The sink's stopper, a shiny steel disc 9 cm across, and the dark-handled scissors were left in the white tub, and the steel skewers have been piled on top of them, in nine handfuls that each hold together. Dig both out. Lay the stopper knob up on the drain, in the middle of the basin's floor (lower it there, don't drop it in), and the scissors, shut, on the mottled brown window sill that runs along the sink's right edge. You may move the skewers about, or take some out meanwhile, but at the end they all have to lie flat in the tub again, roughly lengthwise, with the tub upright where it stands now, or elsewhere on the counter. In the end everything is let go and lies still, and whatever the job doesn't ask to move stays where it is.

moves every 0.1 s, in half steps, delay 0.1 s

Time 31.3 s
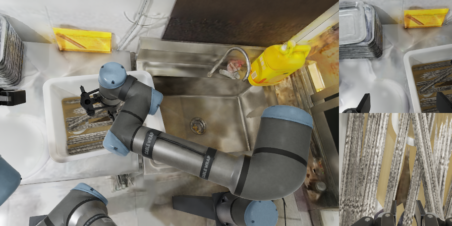C565 R495727329501600499452501588028 L433640302494588546599501511087

R486540555502478502500
R493522529502488502500
R497510514
R497504506
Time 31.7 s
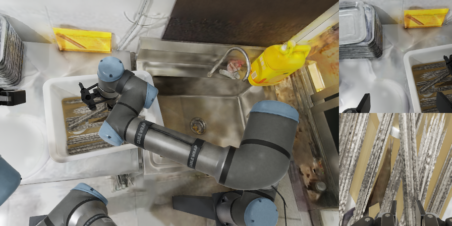C565 R494730334500600500446500584028 L433640302494588546599501511087

hold
hold
hold
hold
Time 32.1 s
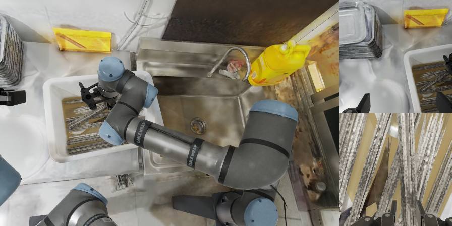C565 R494731335500600500445500584028 L433640302494588546599501511087

R500502500500500500507
R502504502500500500507
R502506502500500500507
R504506504500500498507
R504506504
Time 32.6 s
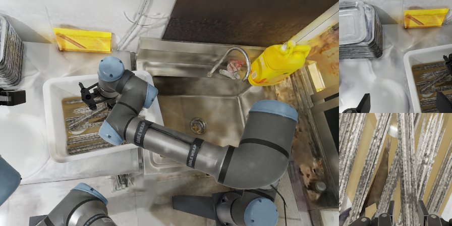C565 R494731335500600500445500584036 L433640302494588546599501511087

R504506504
R500500500500500500500
R500500500
R500498500
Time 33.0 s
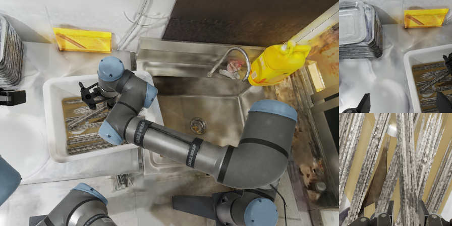C565 R493731335500600501445499584036 L433640302494588546599501511087

R498496500
R498496500
R500496502
R500496504
R499496506500498500500
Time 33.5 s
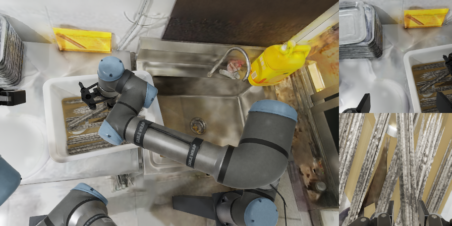C565 R493731335500600501445499584036 L433640302494588546599501511087

R499496506
R499498508500496500500
R499498508
R499500506
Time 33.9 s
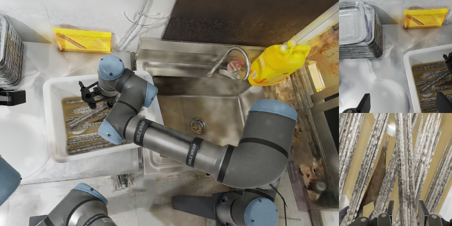C565 R493730336500600501444499583036 L433640302494588546599501511087

R500504504
R502506504
R502506502
R502506502
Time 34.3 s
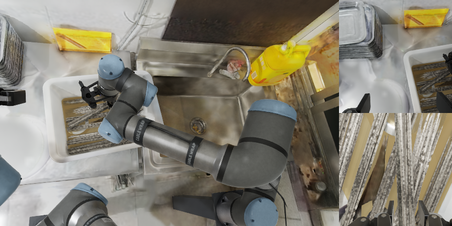C565 R493731337500600501444499583036 L433640302494588546599501511087

R502508502
R502508500498498498500
R502508500
R500508500
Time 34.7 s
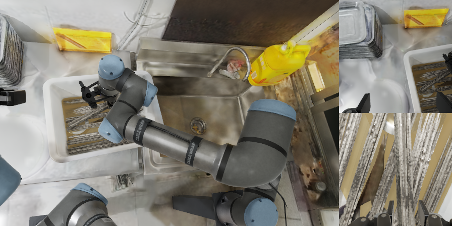C565 R494732337500600500444500583036 L433640302494588546599501511087

R500506500
R500508500
R500508500
R500508500
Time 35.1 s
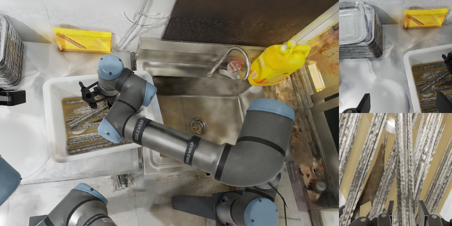C565 R494733337501600500443500582036 L433640302494588546599501511087

R500506500
R500506500
R500508500
R500508500
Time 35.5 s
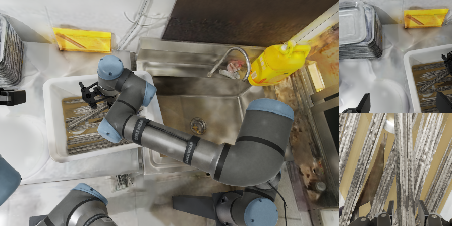C565 R494733337501600500443500582036 L433640302494588546599501511087

R500508500
R500508500
R500508500
R500508500
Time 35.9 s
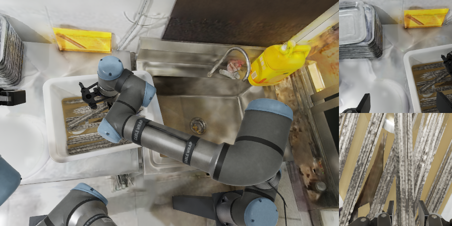C565 R493734337501600500443500582036 L433640302494588546599501511087

R500506500
R500504498
hold
hold
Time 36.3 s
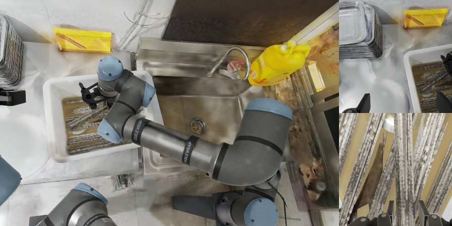C565 R493735337501600500443500582036 L433640302494588546599501511087

R500500500500500500464
R500500500500500500464
R500498500500500500464
hold
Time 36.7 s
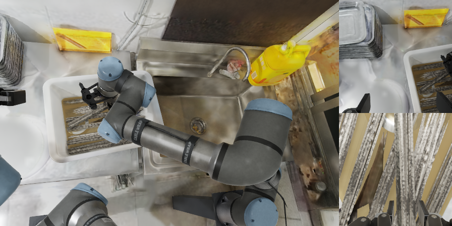C565 R494735337501600500443500582027 L433640302494588546599501511087

R500498500500500500473
R500498500500500500473
R500484500500500500473
R500470500
R500456502500504500490
R495442506500508502490
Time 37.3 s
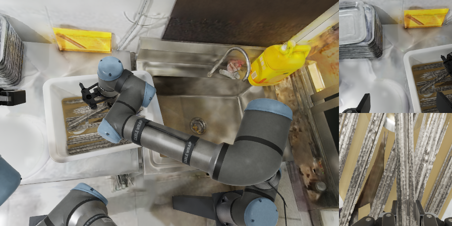C565 R494734337501600500443501582027 L433640302494588546599501511087

R495446514500520502490
R494454521502530502490
R494466519502526500490
R496478516502520500490
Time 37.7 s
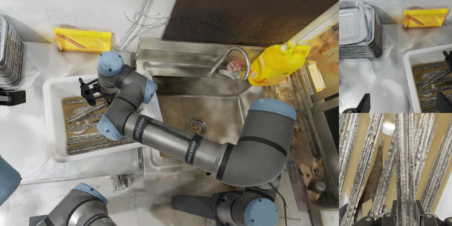C565 R493728338501600500451501587027 L433640302494588546599501511087

R497486510500512500490
R499492506500506500490
R500496504
hold
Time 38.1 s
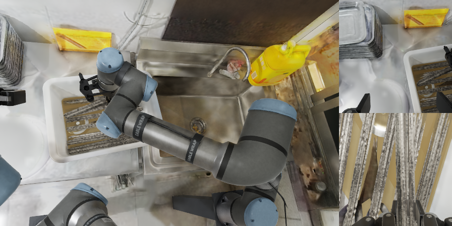C565 R493726339501600500455501589027 L433640302494588546599501511087

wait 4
R498506504504502502490
R495516514516508504490
R491530525531516509490
R489536533545526515490
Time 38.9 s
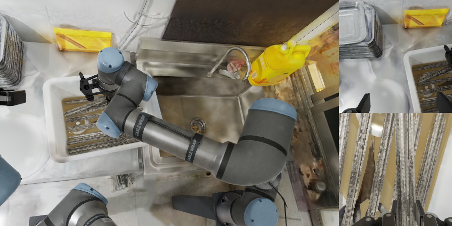C565 R493728340500600503457497590027 L433640302494588546599501511087

R490534537554532520490
R492524535554534524490
R497514528546528521490
R498506520533520515490
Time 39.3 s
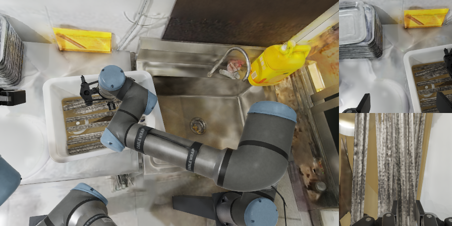C565 R491733345494596527471473592027 L433640302494588546599501511087

R499500510519512510490
R499498506512506505490
R500496502506504503490
R500496500
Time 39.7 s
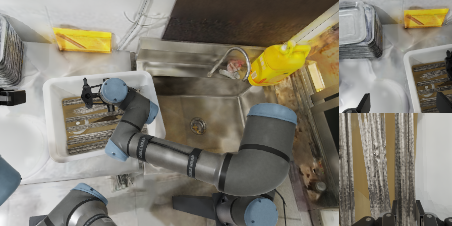C565 R491733346492594533475466591027 L433640302494588546599501511087

R500496500
R500496498
hold
R500500500
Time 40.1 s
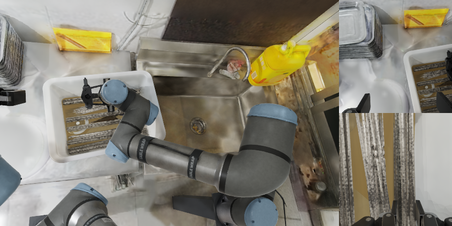C565 R491733346492594534476465591027 L433640302494588546599501511087

R500504500
R500506500
R500508500
R500510500
R500512500
R500512500
R500514500
R500514500
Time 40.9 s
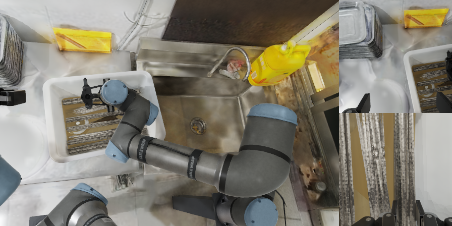C565 R491733346492594534476465591027 L433640302494588546599501511087

R500514500
R500516500
R500516500
R502516500
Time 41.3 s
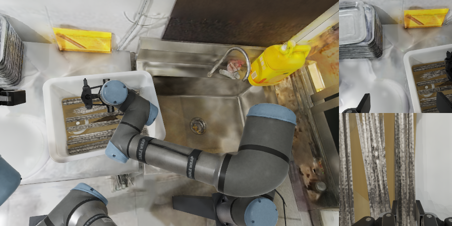C565 R491734346492594534476465591027 L433640302494588546599501511087

R502514500
R502514500
R502514500
R502514500
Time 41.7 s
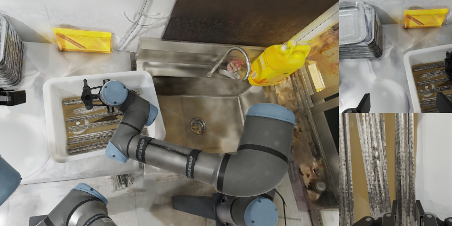C565 R491735346492594534476465591027 L433640302494588546599501511087

R500514500
R500514500
R502516500
R500500500
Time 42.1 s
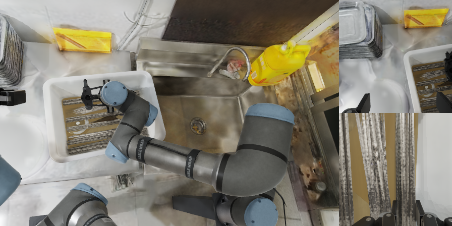C565 R491735346491594534476465591027 L433640302494588546599501511087

R500500500
R500498500
R500496500
hold
R500496500500500502514
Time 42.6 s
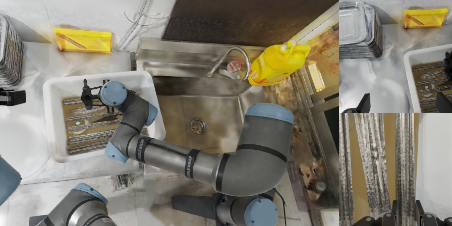C565 R491735346492594534476466591026 L433640302494588546599501511087

R498496500500500502509
R498498500500500502509
R500500500500500500509
R503476486498500500500
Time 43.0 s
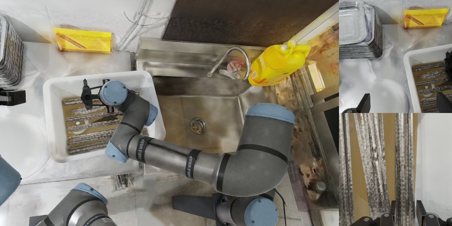C565 R491735346491594534476465591036 L433640302494588546599501511087

R507454475494500497500
R509442455481500494500
R508438439469500491500
R507442428459500490500
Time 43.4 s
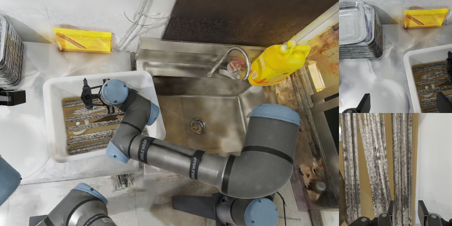C565 R492730343492595529476470592035 L433640302494588546599501511087

R508444422453500487500
R508460441463500490500
R506472458473500493500
R504484476484500496500
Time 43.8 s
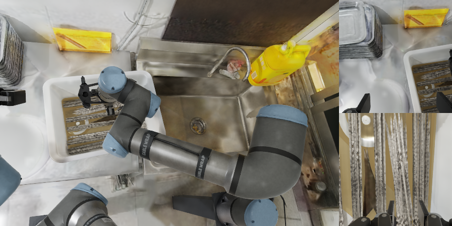C565 R492724334497599512475487596035 L433640302494588546599501511087

R503490488492500497500
R500494496
hold
hold
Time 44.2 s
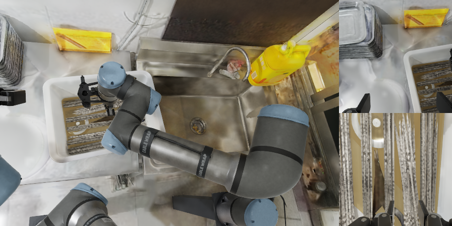C565 R493723333498600509474491596035 L433640302494588546599501511087

hold
hold
hold
R500504500
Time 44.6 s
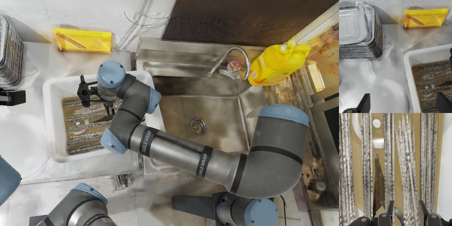C565 R493722333498600509474491596035 L433640302494588546599501511087

R500504500
R500504500
R500504500
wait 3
R502516476494500499500
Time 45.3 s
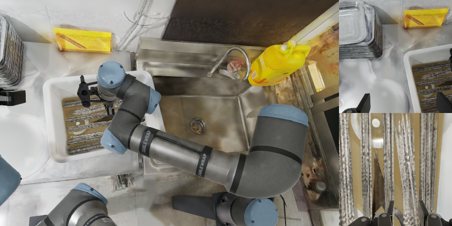C565 R493723332498600509474491596035 L433640302494588546599501511087

R507546434484500496500
R507560412480500496500
R506552422482500496500
R506536444486500497500
R503520468492500497500
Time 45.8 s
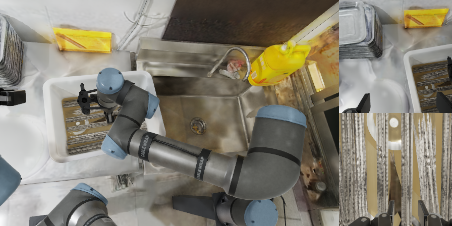C565 R494729324500600502474498597035 L433640302494588546599501511087

R502510484
R501504492
R500502496
hold
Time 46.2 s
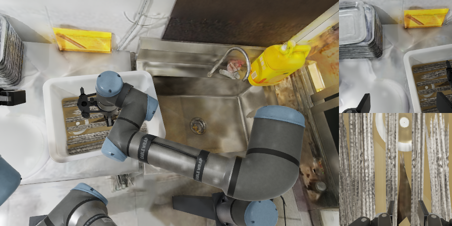C565 R494731322501600500474500597035 L433640302494588546599501511087

hold
hold
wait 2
R498500502500500502531
R498502500500500500531
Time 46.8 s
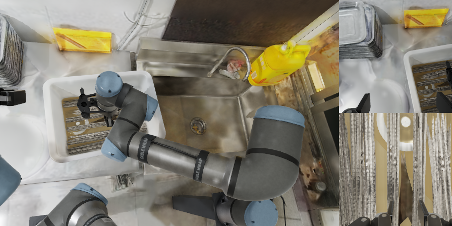C565 R494731322501600500474500597035 L433640302494588546599501511087

R498504500500500500531
R500506500500500500531
R500506500500500500516
R500508498
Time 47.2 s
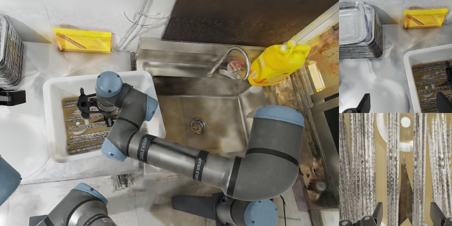C565 R494731322501600500474500597066 L433640302494588546599501511087

R502508498
R502510498
R502510498
R502510498
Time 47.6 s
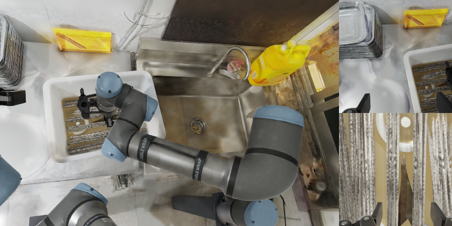C565 R494732322500600500474500597066 L433640302494588546599501511087

R500510498
R500510498
R500510498
R502510498
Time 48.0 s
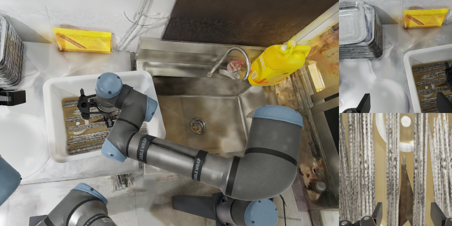C565 R494733322500600500474500597066 L433640302494588546599501511087

R502510500
R502510500
R502510500
R502510500
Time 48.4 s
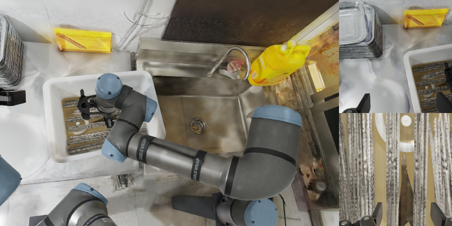C565 R494734322500600500474500597066 L433640302494588546599501511087

R502510500
R502510500
R502510500
R502510500
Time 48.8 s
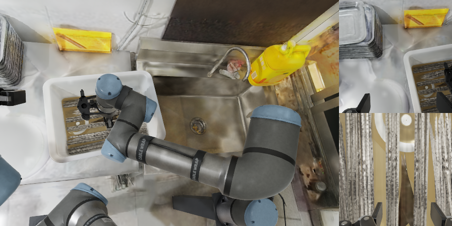C565 R494735322500600500474500597066 L433640302494588546599501511087

R502510500
R502508500
R502510500
R502510498
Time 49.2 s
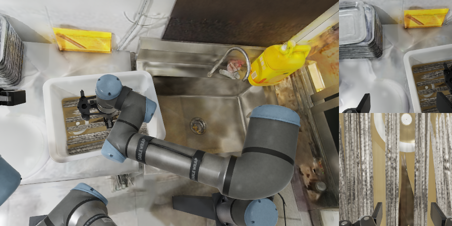C565 R494736322500600500474500597066 L433640302494588546599501511087

R502510498
R502510498
R502510500
R502510500
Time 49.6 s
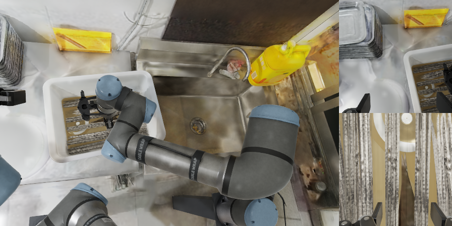C565 R494737322500600500474500597066 L433640302494588546599501511087

R502510500
R502510500
R502508500
R502506500
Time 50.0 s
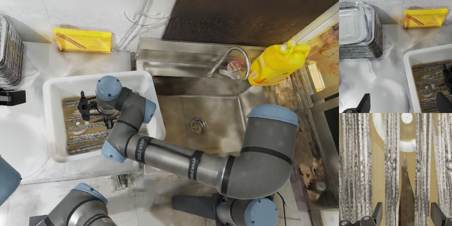C565 R494737322500600500474500597066 L433640302494588546599501511087

hold
hold
R502502500500500500460
R500500500500500500460
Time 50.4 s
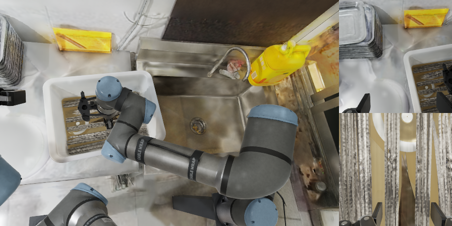C565 R494738322500600500474500597066 L433640302494588546599501511087

R500500500500500500460
hold
R500498500500500500460
R500498500500500500460
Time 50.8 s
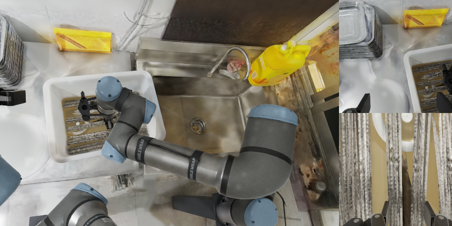C565 R494738322500600500474500597048 L433640302494588546599501511087

R500498500500500500460
R500498500500500500460
R500482500
R500464500
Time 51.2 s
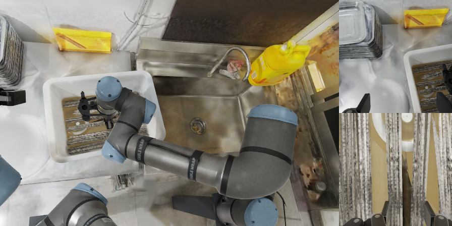C565 R494738322501600500474500597048 L433640302494588546599501511087

R500446498
R498430498
R502424476
R507422454
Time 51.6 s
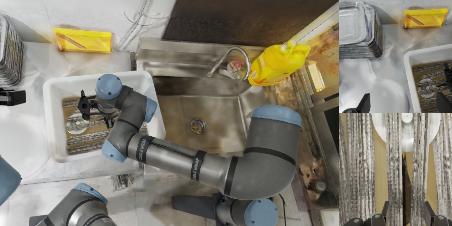C565 R494731321501600500474501597048 L433640302494588546599501511087

R507440456
R506458464
R504476478
R501486488
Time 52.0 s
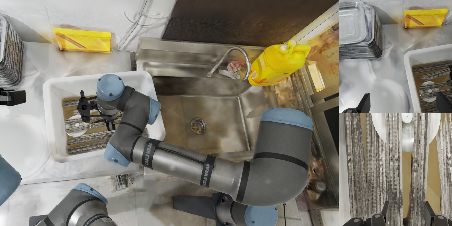C565 R495726317501600500474500597048 L433640302494588546599501511087

R499492494
R498494496
R498494498
R498496500
